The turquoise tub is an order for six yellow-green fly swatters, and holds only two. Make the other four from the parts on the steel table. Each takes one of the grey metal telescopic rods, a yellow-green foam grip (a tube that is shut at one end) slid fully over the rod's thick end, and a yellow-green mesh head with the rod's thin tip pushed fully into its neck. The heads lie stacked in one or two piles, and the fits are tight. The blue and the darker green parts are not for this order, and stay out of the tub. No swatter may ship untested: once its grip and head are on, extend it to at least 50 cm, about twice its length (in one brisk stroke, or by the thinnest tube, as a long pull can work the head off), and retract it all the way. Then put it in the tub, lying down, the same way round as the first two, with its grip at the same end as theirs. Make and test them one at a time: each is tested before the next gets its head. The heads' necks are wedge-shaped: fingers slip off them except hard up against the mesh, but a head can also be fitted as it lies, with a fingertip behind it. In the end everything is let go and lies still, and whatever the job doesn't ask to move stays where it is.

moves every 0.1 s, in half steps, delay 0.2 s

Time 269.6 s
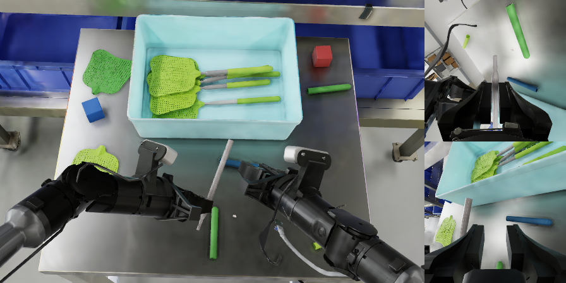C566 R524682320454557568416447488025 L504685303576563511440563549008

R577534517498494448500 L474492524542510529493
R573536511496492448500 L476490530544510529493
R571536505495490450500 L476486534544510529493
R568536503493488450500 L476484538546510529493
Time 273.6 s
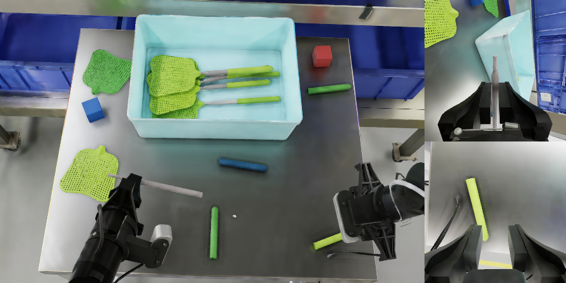C566 R569700300481598506514509401030 L474679313519545588527412539008

R490508467484500505500
R494506476488500503500
R497504486494500502500
R500502494
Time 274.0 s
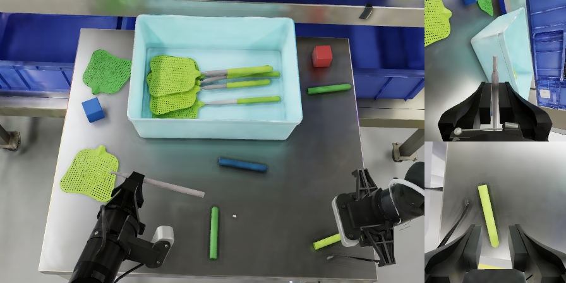C566 R567701296478598499514502401030 L475678313520543588530411536008

hold
hold
hold
hold
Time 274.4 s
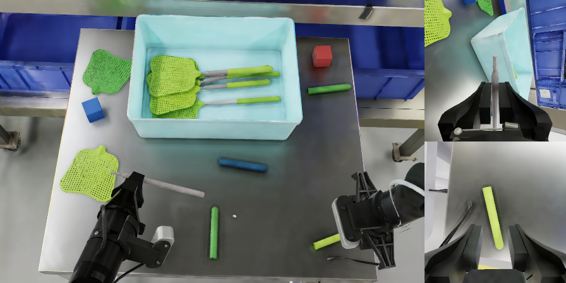C566 R567701295478597497514500401030 L475678313520543588530412536008

R500512500
R500522500
R500526502
R501526510
R501522512
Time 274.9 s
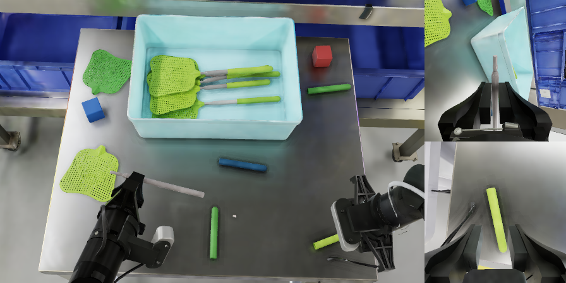C566 R567703293477597495515498401030 L475679313520543588530412536008

R501518512
R501518510
R501518510
R501518510
